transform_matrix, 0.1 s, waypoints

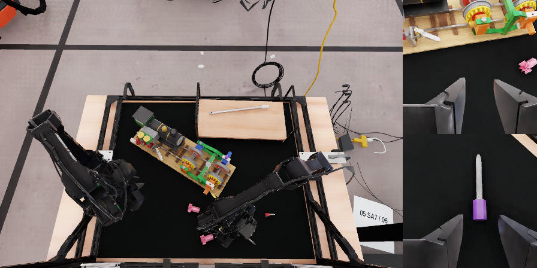R -249 -140 27, -34 -40 -85, -76 65 0, 31. L -104 231 216, 35 -50 -79, -72 -69 11, 24. Camera -297 6 1043, 41 1 -91, 1 -100 -1
right matrix: -0.556 -0.760 -0.337 -0.249 -0.649 0.650 -0.395 -0.140 0.520 -0.001 -0.854 0.027; gripper: 0.031
left matrix: 0.597 -0.720 0.353 -0.104 -0.534 -0.685 -0.495 0.231 0.599 0.108 -0.794 0.216; gripper: 0.024

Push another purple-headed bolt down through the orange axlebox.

right matrix: -0.562 -0.756 -0.336 -0.254 -0.640 0.655 -0.402 -0.147 0.524 -0.011 -0.852 0.014
left matrix: 0.600 -0.722 0.345 -0.103 -0.533 -0.682 -0.502 0.231 0.597 0.117 -0.794 0.216; gripper: 0.023
